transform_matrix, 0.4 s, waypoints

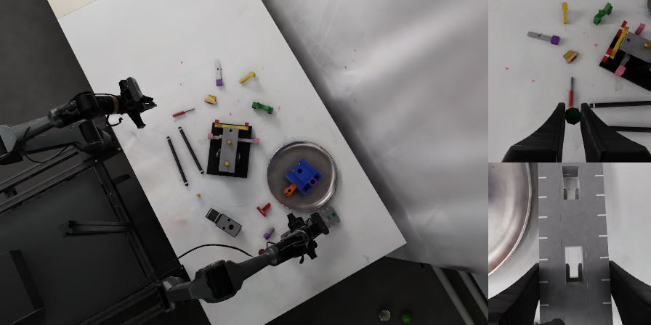R 487 -342 57, 30 1 -95, 0 -100 -1, 64. L 233 275 209, 67 -5 -74, -8 -100 0, 15. Camera 310 -223 1442, 8 14 -99, 88 -48 0
right matrix: 0.954 0.004 0.301 0.487 0.002 -1.000 0.008 -0.342 0.301 -0.007 -0.953 0.057; gripper: 0.064
left matrix: 0.739 -0.079 0.669 0.233 -0.060 -0.997 -0.052 0.275 0.671 -0.002 -0.741 0.209; gripper: 0.015

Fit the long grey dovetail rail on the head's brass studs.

right matrix: 0.785 0.381 0.489 0.495 0.331 -0.925 0.189 -0.195 0.524 0.014 -0.852 0.153; gripper: 0.050
left matrix: 0.744 -0.074 0.664 0.232 -0.059 -0.997 -0.046 0.276 0.665 -0.005 -0.747 0.207; gripper: 0.001
